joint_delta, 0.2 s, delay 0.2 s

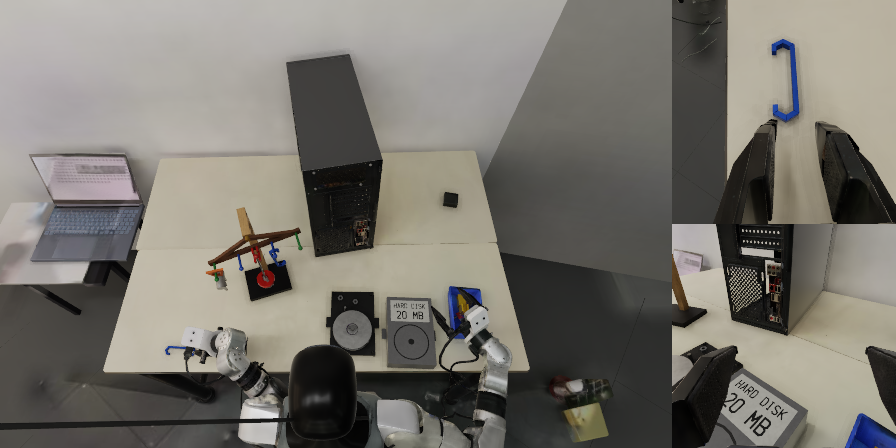R joints 17 -63 -28 4 63 -1 51, 280 -296 186, 85 52 -8, 52 -85 4, 81. L joints -30 0 50 -26 -37 63 76, 212 369 53, 9 73 -67, 99 -11 2, 24. Camera -83 -37 1147, 53 2 -85, -1 -100 -3

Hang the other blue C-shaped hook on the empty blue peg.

R500500500500500500500501 L467528536564504513507499
